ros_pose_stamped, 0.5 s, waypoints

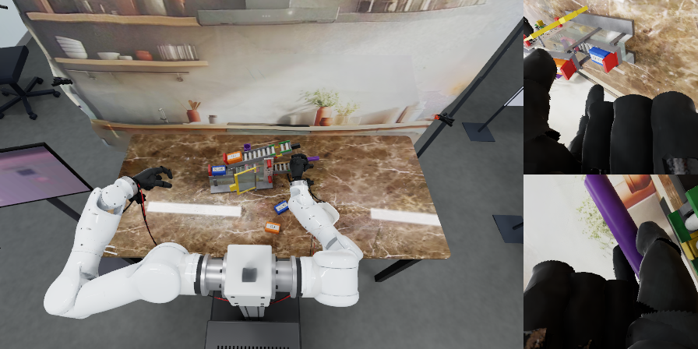R 624 -220 134, 77 -21 -61, -64 -12 -76, 18, tips 13 -129 205, 18 -157 188, -24 -127 100, -12 -128 91, 9 -120 81. L 398 358 269, 2 -89 -46, 88 24 -42, 45, tips -34 115 205, -20 168 200, -28 125 101, -16 123 93, 2 118 87. Camera -164 -33 1264, 53 1 -85, 3 -100 0
right_pose: {position: {x: 0.6236, y: -0.2196, z: 0.1345}, orientation: {x: -0.642, y: 0.626, z: -0.386, w: 0.216}}
right_gripper: {position: 0.0180}
right_thumb: {thumb_x: 0.0128, thumb_y: -0.1287, thumb_z: 0.2045}
right_index: {index_x: 0.0177, index_y: -0.1567, index_z: 0.1882}
right_middle: {middle_x: -0.0242, middle_y: -0.1269, middle_z: 0.0998}
right_ring: {ring_x: -0.0125, ring_y: -0.1285, ring_z: 0.0913}
right_little: {little_x: 0.0087, little_y: -0.1200, little_z: 0.0815}
left_pose: {position: {x: 0.3978, y: 0.3575, z: 0.2693}, orientation: {x: 0.432, y: 0.737, z: -0.442, w: 0.274}}
left_gripper: {position: 0.0452}
left_thumb: {thumb_x: -0.0344, thumb_y: 0.1154, thumb_z: 0.2054}
left_index: {index_x: -0.0204, index_y: 0.1676, index_z: 0.1995}
left_middle: {middle_x: -0.0284, middle_y: 0.1254, middle_z: 0.1006}
left_ring: {ring_x: -0.0162, ring_y: 0.1226, ring_z: 0.0929}
left_little: {little_x: 0.0024, little_y: 0.1177, little_z: 0.0866}

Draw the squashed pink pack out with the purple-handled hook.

right_pose: {position: {x: 0.6317, y: -0.2855, z: 0.1361}, orientation: {x: -0.643, y: 0.623, z: -0.393, w: 0.210}}
right_gripper: {position: 0.0000}
right_thumb: {thumb_x: 0.0125, thumb_y: -0.1290, thumb_z: 0.2046}
right_index: {index_x: 0.0176, index_y: -0.1568, index_z: 0.1883}
left_gripper: {position: 0.0481}
left_thumb: {thumb_x: -0.0340, thumb_y: 0.1156, thumb_z: 0.2054}
left_index: {index_x: -0.0202, index_y: 0.1673, index_z: 0.1994}
left_little: {little_x: 0.0023, little_y: 0.1177, little_z: 0.0865}
